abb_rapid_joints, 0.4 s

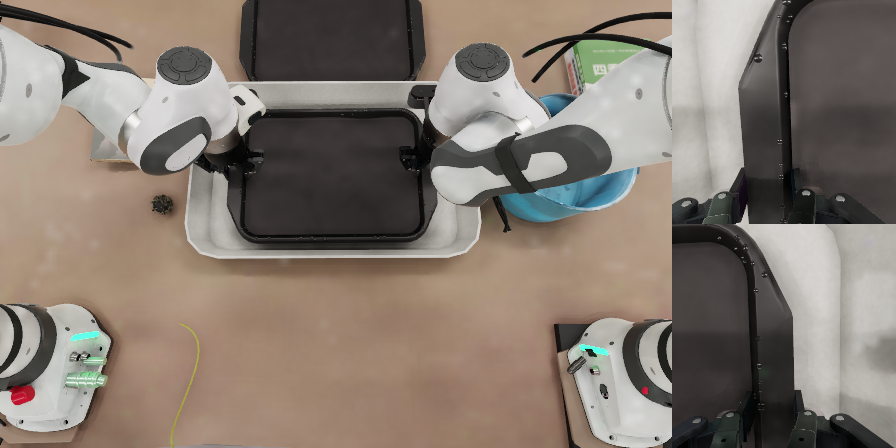R joints 48 19 -4 -136 4 155 40, 363 -178 39, 0 0 -100, 3 -100 0, 36. L joints -44 17 2 -142 -1 157 -41, 349 218 35, -2 2 -100, 2 -100 -2, 37. Camera 1 3 860, 28 1 -96, 2 -100 0
T_ROB_R: MoveAbsJ [47.9,18.5,-4.2,-136.4,3.8,155.0,40.3], vmax, fine, tool0;
T_ROB_R: g_MoveTo 36.3;
T_ROB_L: MoveAbsJ [-43.6,17.0,1.6,-142.1,-1.2,157.4,-41.4], vmax, fine, tool0;
T_ROB_L: g_MoveTo 37.3;

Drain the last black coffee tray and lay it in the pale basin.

T_ROB_R: MoveAbsJ [47.1,21.0,-3.8,-136.2,4.8,157.6,39.3], vmax, fine, tool0;
T_ROB_R: g_MoveTo 0.0;
T_ROB_L: MoveAbsJ [-43.5,18.7,1.5,-142.0,-0.8,159.9,-41.9], vmax, fine, tool0;
T_ROB_L: g_MoveTo 70.1;
